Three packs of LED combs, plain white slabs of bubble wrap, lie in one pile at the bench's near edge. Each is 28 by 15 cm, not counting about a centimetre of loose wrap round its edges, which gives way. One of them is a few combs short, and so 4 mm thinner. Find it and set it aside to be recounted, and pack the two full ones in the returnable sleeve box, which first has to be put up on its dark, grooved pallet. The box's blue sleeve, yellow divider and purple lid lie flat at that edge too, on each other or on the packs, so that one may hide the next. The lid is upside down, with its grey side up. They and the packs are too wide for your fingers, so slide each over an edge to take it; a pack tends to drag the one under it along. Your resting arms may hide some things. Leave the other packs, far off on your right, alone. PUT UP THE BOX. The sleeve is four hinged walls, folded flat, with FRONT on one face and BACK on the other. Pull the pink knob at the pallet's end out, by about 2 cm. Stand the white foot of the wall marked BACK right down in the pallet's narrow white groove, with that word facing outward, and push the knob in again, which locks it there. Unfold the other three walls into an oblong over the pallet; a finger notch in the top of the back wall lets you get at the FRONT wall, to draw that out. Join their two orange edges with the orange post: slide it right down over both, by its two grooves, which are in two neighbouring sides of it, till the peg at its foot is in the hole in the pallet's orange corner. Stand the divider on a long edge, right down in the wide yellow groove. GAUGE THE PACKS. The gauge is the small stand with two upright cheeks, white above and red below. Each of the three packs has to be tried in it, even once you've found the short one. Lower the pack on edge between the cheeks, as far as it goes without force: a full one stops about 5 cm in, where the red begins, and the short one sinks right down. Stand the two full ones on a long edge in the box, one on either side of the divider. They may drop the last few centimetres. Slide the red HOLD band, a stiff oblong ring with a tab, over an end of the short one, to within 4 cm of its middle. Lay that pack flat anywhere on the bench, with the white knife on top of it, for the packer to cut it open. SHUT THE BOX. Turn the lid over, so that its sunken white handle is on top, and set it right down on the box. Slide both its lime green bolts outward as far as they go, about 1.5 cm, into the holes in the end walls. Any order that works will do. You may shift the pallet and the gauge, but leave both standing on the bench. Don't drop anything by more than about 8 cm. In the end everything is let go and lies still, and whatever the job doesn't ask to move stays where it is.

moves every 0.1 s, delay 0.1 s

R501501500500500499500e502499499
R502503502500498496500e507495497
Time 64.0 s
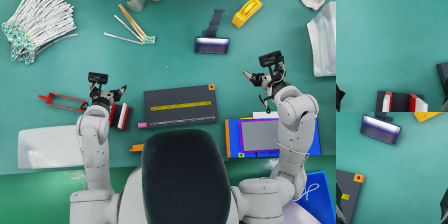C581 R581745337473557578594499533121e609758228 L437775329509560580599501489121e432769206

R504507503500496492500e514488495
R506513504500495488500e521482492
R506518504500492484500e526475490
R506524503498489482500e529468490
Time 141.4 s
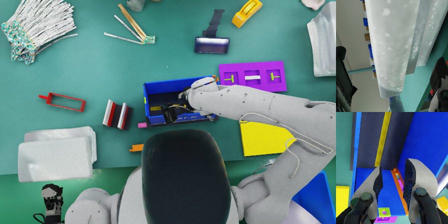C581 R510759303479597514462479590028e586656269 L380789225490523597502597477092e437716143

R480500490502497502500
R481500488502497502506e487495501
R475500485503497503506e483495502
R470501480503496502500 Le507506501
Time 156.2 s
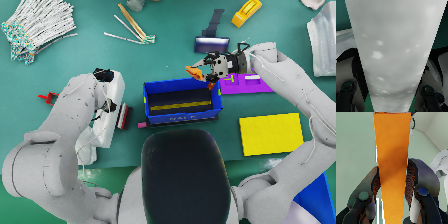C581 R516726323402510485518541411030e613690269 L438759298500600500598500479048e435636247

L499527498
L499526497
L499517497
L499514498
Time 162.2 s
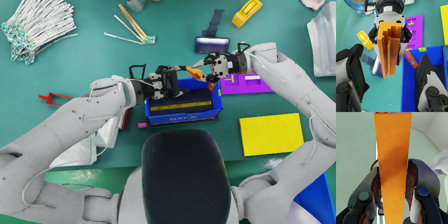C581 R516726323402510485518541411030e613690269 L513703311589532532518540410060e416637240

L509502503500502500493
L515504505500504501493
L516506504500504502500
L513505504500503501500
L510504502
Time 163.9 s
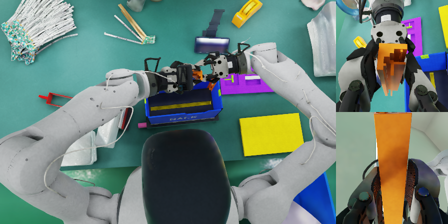C581 R516726323402510485518541411030e613690269 L523706315590533527513541409030e423639248

L501501498
hold
hold
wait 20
R501500500500500500529
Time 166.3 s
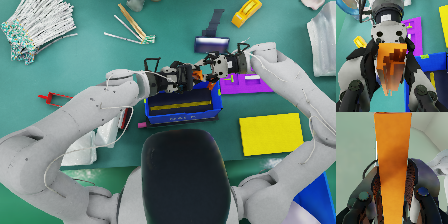C581 R516726323402510485518541411030e613690269 L523707315590533528513541410030e423639248

R502500500500500500529
R502501501500500499523
R502503501499500499506 L499498503
R517503503 L499498503
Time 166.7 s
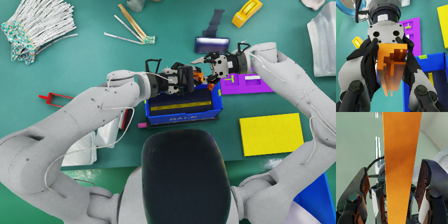C581 R516725323402509484518541411058e614690269 L523707314590533527512540409030e424639248

R531502504500500498500 L499499503
R540503507
R526502506
R524512503504501495500e502495496
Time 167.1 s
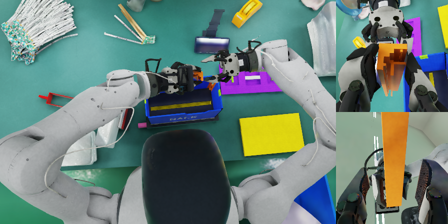C581 R526724324402510483519542411058e616690267 L523707315590533527512540409030e424639248

R529520498508498492500e503494495
R523516500506500493500
R519519499507499492500
R521529494511497489500
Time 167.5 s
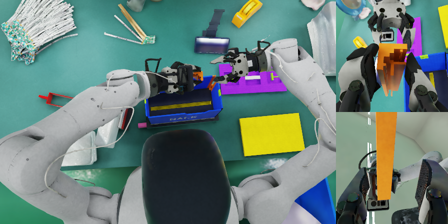C581 R535730324404521482526549417058e617689265 L523707315590533527512541409030e424639248

R517522497507499492500
R516522495506498492500
R519529492510495489500
R516522495507497492500
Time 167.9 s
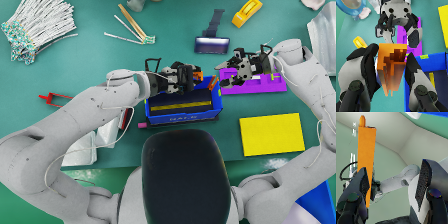C581 R541740322408535481537557427058e618689263 L523707315590533527512541409030e424639248

R515522495507497492500
R519530492510494489500
R515523494506496491500
R513519495505497493500 L513504506495501500490
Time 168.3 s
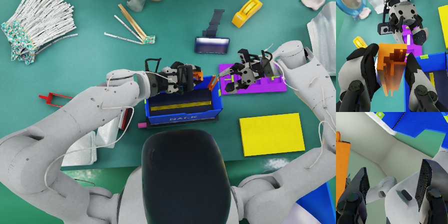C581 R546747320413546480547560435058e619689262 L523707315590533527512541409030e424640249

R515524494507495492500 L526509512490501499490
R516525494507495491500 L530511512490501499490
R516524494507495491500 L530513512490501499490
R517525494507494491500 L532512513489501499490
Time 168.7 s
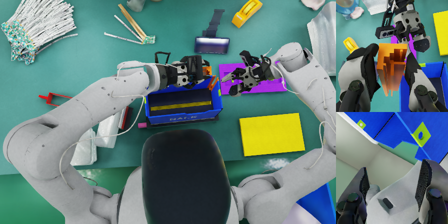C581 R552756317421558479559561447058e620688261 L533710321591534522513527405030e431644258

R517524494507495492500 L531512512489502499490
R516523494507494492505 L531511512490502499490
R517524493507493492505 L532512513490501499490
R516523494507494492500 L531512512490501499490
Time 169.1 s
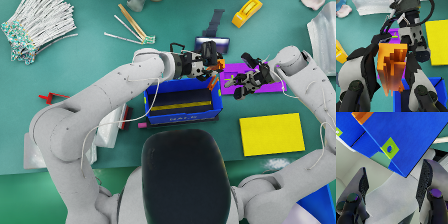C581 R558765315430568479570560461062e620688260 L545714327592535515512512401030e440652267

R517524494507493491500 L530514512490501499490
R519526493508491491500 L531515512490501499490
R515521494506493493500 L524512508492501499490
R516521493506492493500 L514516503496501499490
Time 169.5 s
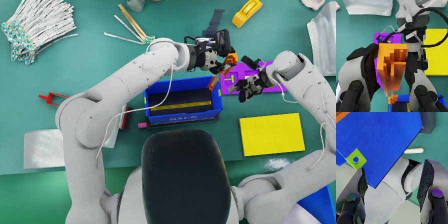C581 R563773313439576480579556475063e621688260 L554719332593535510511500401030e448660273

R521526493509489491500 L507521500
R523529492509487491500 L504517498
R522528491509486492500e499498500 L502506499e497507504
R522527491508486492500 Le496504503
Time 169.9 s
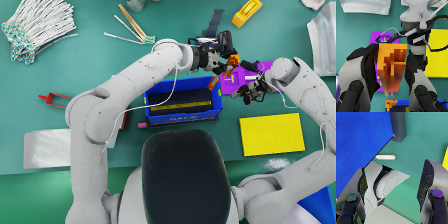C581 R571784311452586482587549500063e621688259 L557725333593535509510498401030e450666276

R522525490508486491500 L501499499
R522524491508485492505
R521523490507484494505
R521522490507485494500
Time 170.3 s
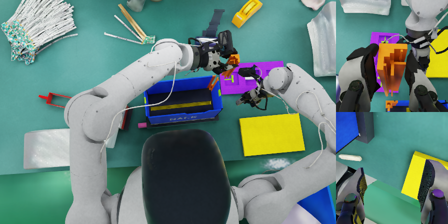C581 R579793308465592484589538526067e621688259 L557725333593535509510498401030e449666276

R520522489506485494500
R520520489506484495500
R520519490505483496500
R520518489504483496500
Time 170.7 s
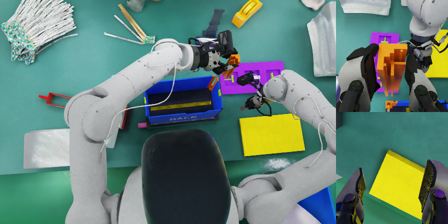C581 R587800305475596486581529551067e622688258 L557725333593534509510498401030e449666276

R520517489505483496500
R519516488504483497500
R519514488503483497500
R519512489503483497500
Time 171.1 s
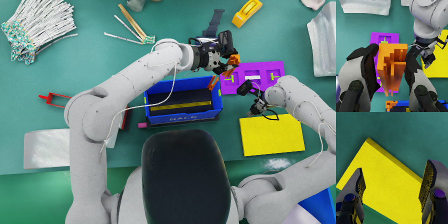C581 R594806302484598487566521572067e623690256 L557725333593535509510498401030e449666276

R518511488502483498500
R518509489502482499500
R518508490502482499500
R518507490501482499500
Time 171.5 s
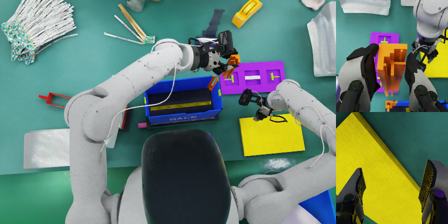C581 R600809299489599487547517587067e624690255 L557725333593535509510497401030e449666276

R518505489500482499500
R518502490499483499500e501498497
R518501490499483499500e500496498
R519498491498483499500
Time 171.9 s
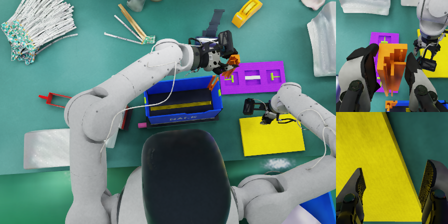C581 R607810295494599485519516597067e626691252 L557725333593535509510497401030e449666276

R517496492497485499500
R514497495498490499500
R511497495499493500500e495489506
R509497495498494500500e492485510
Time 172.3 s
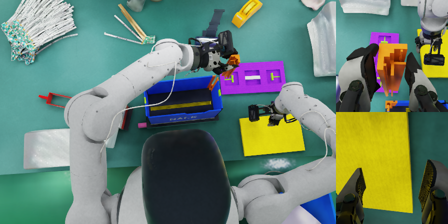C581 R611809293496598481502519598067e626689252 L557725333593535509510497401030e449666276

R511496496498494498500
R509497497498495498500
R508497496498496499500e491488510
R508497497499496500500e488485513 Le496503502
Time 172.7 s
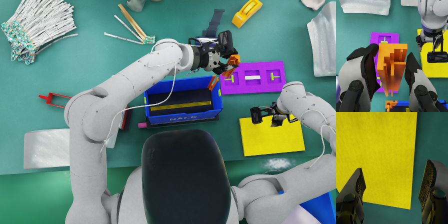C581 R613807292498598478495521598067e623685254 L557725333593535509510497401030e449666276

R511496498499495498500 Le496503502
R508498498499497498500
R505500498
R504501498e494494507
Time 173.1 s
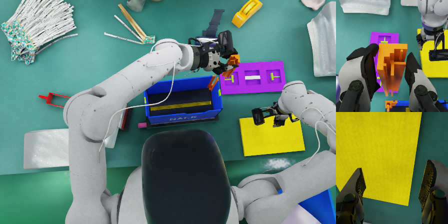C581 R615806292500598478490522597067e621682257 L557725333593535509510497401030e448667277

R504501498e494494507
R505500498
R504501498
R502501498
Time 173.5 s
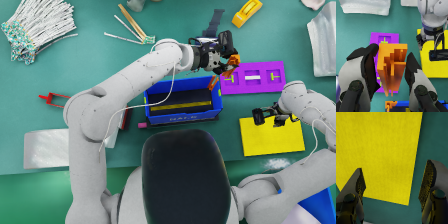C581 R616806292500597478490522597067e619681258 L557725333593534509510497401030e448667277

R501501499
R501500500
hold
hold
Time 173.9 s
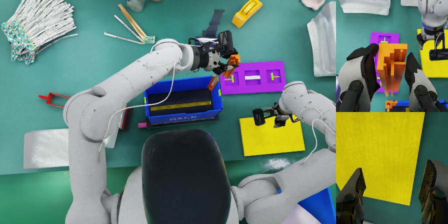C581 R616806291500597477491523597067e619682259 L557725333593535509510497401030e448667277

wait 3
R500514500 L495500500
R500527499 L490500501
R499527496e489512522 L488500502
R500520497499499499500e487507521 L488500502
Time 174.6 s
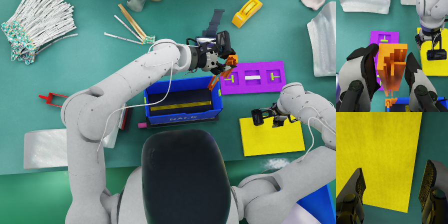C581 R616814292499598478491521597067e618684262 L554725333593535509510497401030e446667277

R502509493 L488500501
R501504488 L488499501
R500501480 L493499501
R501500475e502492494 L497499501
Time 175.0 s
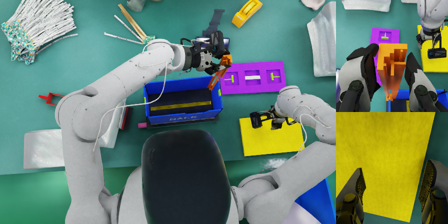C581 R617816288502598478490522597068e616684264 L550726333593535509510497401030e444666276

R500500471e502491493
R501500471
R500500476
R500500478
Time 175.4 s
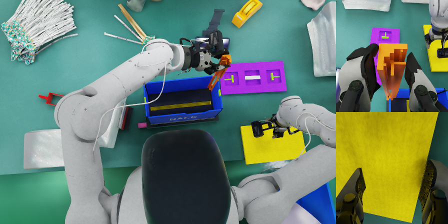C581 R618816279502598478490522597068e618681261 L550726333593535509510497401030e443666276

R499485488
R499470496500501501500
R498462503502500502500
R499474503
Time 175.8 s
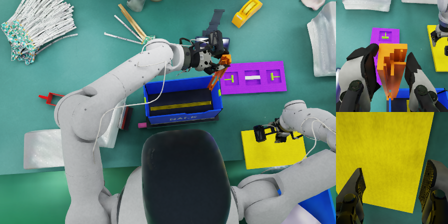C581 R618809275501598478490522597068e618675256 L550726333593535509510497401030e443666276

R500474498503500501500
R500468493503500502500
R501463493504500502500
R501474496503500501500
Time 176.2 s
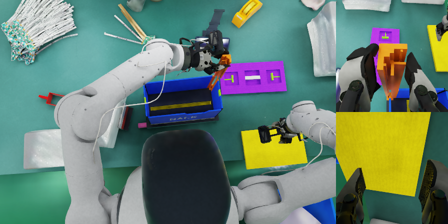C581 R618795273497598482489518598068e615663248 L550726333593535509510497401030e443666276

R502475493504500501500
R502470488506500502500
R504465486507501501500
R503475491505501500500
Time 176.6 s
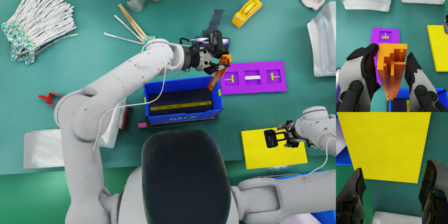C581 R618786270495599488489511599068e612654239 L550726333593535509510497401030e443666276

R504476489506502501500
R503472484508502502500
R505468480509502501500
R504477486507502500500
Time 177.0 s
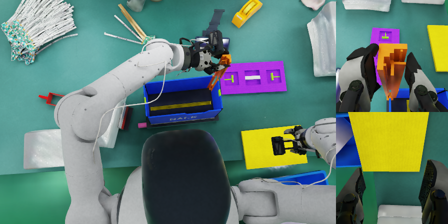C581 R620773263492600500491500600068e604645225 L550726333593535509510497401030e443666276

R504479484509502501500
R502476479512501502500
R503474477512503502500
R502476475515503502494
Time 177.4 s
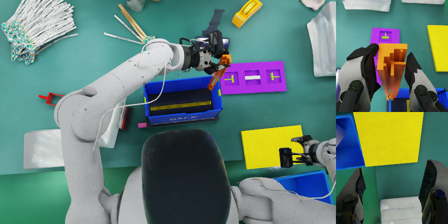C581 R621764256489598514492485599068e596640210 L550726333593535509510497401030e443666276

R502478472518502502494
R501484471520503502494
R501489473520503501500
R500497475520503502500
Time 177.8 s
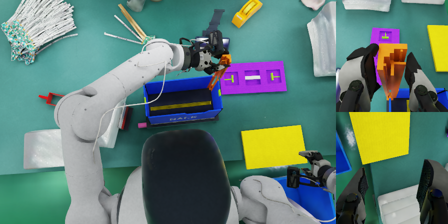C581 R622758247486592537494462592061e588641194 L550726333593535509510497401030e443666276

R500503476520503502500
R501512477520503501500
R500518478520503501500
R499526482519503502500
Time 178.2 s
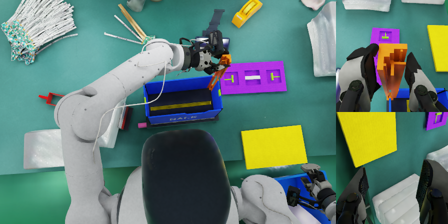C581 R623761236485575565496434575060e587651177 L550726333593535509510497401030e443666276

R498532485518502502500
R498525491512502502500
R498527495510502502500
R499532496512501500500
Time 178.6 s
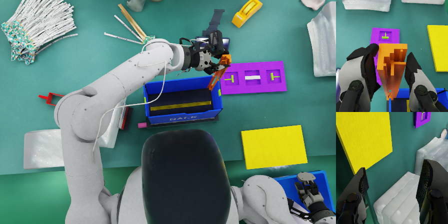C581 R623771232486560579499421561060e593666166 L550726333593535509510497401030e443666276

R498537496513501501500
R498524498508501501500
R498524501506500501500
R500531503509500500500e498550485
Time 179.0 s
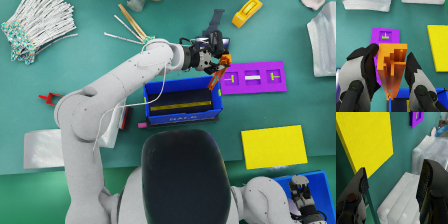C581 R622782230486549586500413550060e596683159 L550726333593535509510497401030e443666276

R500538504510500500500e494562483 Le496503502
R501525505508501499500 Le496503502
R501525506507502499500
R501531507508501499500
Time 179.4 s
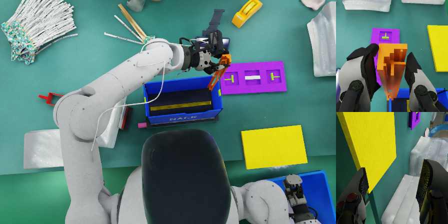C581 R622793231486540591500409541060e595700156 L550725333593534509510498401029e442666276

R500535508509501499500e487560499
R501526508507501499500e482550499
R503521507506503499500
R502519507505502498500
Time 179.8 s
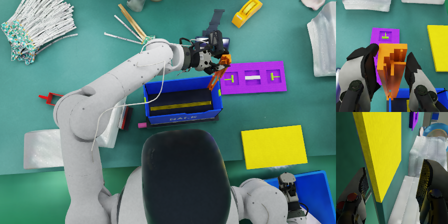C581 R622806233488530595499405530060e591719155 L550725333593535509510497401029e442666277

R500518506504501499500e486532505
R500514505e483529504
R503510505503502499500
R502508504503502499500
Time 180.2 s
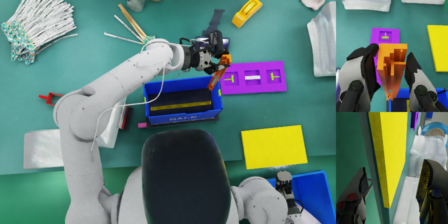C581 R621812235489526596498403526060e587730157 L550725333593535509510497401029e442666277

R501507503
R500506502501500500500e487516504
R500506502e485518505
R504505502502502499500
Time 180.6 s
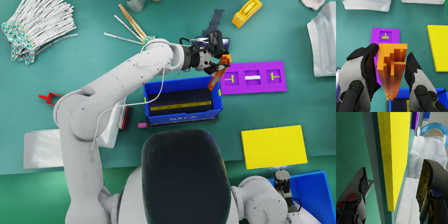C581 R621815236489525596498403524060e584735159 L550725333593535509510497401029e442666277

R502505502
R501503501501501499500
Re492508503
Re492507502
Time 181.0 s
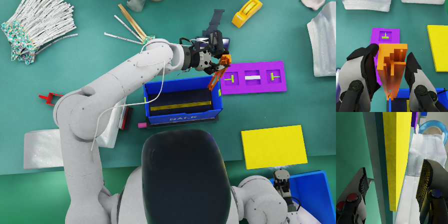C581 R621816236489523597497403523060e582738160 L550725333593535509510497401029e442666277

R503500500
hold
hold
hold
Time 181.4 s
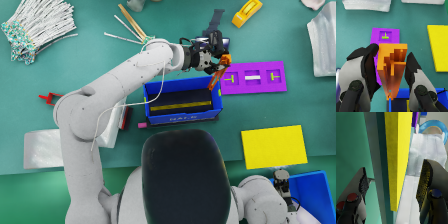C581 R621816236490523597497403523060e580740160 L550725333593535509510497401029e442667277

hold
R501501509507500501485 L500503500
R500502517513499501485 L500507500
R499505522515499501480 L500509499
R499506522515500501488e501536532 L500509499
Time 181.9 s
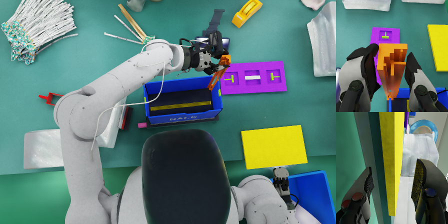C581 R621816241489508599499400508042e581747166 L550727333593534509510498401029e442667277

R499505521509500501493e497526523 L501509499
R501502520504501500500 L501510498
R500500511501500500465 L500509498
R499500506501500500465 L498508498
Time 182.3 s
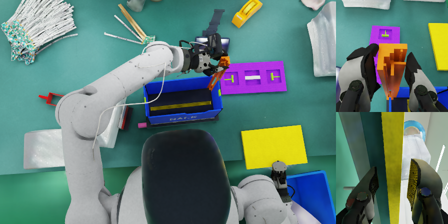C581 R621817247489500599499400500029e581754172 L550730333593534509510498401029e443669278

R499500502500500500479 L499510497
R499500501500500500486 L500512499
R498500500500500500486 L500516499
R498500500500500500486 L500518499
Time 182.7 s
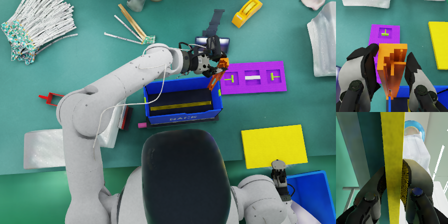C581 R621817248489500599499400500015e581755173 L550734333594534509510498401029e443671279

L500522499499499500490
Re495504502 L500526499
Re495504503 L500528498
L501528499500499500490
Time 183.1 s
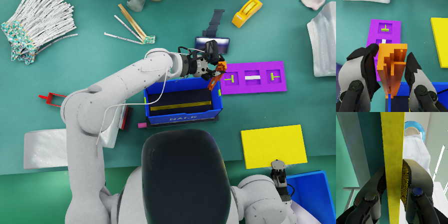C581 R620817248489500599499400500015e580755173 L550744332594534509511497401029e444676281

L501528499
L500527498500499500490
L500516499
L500514499
